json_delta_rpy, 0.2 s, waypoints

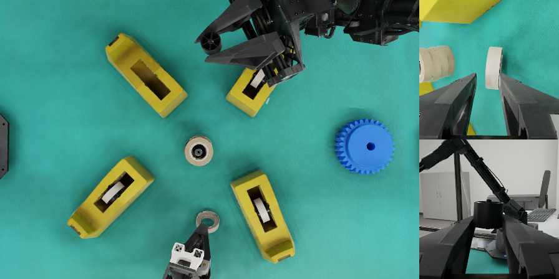R 129 11 226, -39 84 38, 90 43 -3, 22. L -151 25 46, 71 -29 -64, -67 0 -75, 19. Camera -1 13 722, 2 0 -100, 1 -100 0

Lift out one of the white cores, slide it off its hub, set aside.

{"right": {"position": {"x": -1.2, "y": 0.4, "z": 10.2}, "rotation": {"roll": 5.1, "pitch": -2.6, "yaw": -0.2}, "grip": 0.00}, "left": {"position": {"x": -1.5, "y": 1.3, "z": 15.1}, "rotation": {"roll": -1.0, "pitch": -0.5, "yaw": 0.1}, "grip": 0.91}}
